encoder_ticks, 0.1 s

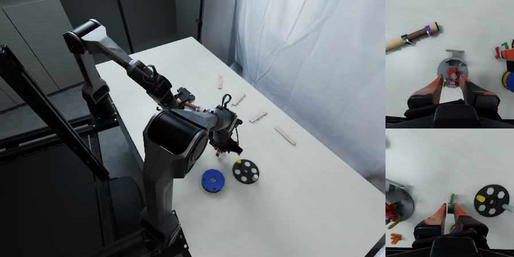R joints 24 104 -59 3 40 0, 319 -155 57, 15 8 -99, 36 -93 -2, 13. L joints -52 105 -69 17 52 -74, 238 6 97, 31 1 -95, 8 -100 1, 35. Camera 14 -423 688, 33 51 -79, 84 -54 1
2321,3233,1382,2085,2507,2045,13,1461,3241,1257,2246,2638,1207,35

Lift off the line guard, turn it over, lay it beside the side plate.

2321,3248,1390,2065,2485,2046,0,1446,3261,1253,2281,2627,1182,36
